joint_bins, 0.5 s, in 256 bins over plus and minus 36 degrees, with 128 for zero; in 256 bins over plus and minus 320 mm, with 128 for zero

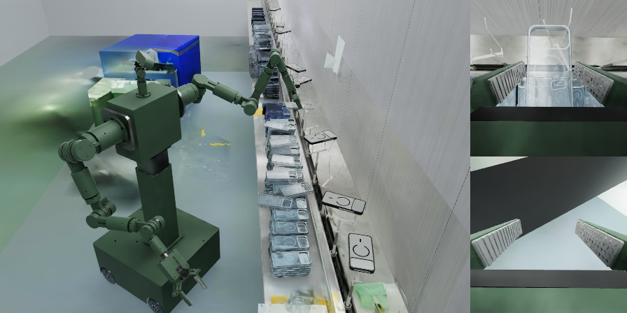R joints 112 -89 73 76 -9 -52 -158, 676 -413 -29, 75 0 -66, 0 -100 0, 85. L joints -156 -70 78 -91 7 130 -3, 545 732 358, 41 23 -88, 54 -84 3, 80. Torso joints 98. Base. Head 59 28. Camera 1352 -1156 1293, -47 70 -54, 83 56 0

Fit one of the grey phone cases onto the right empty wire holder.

128 128 128 128 128 128 128 255 113 108 165 195 156 89 35 224 128 128 128 128 128 128
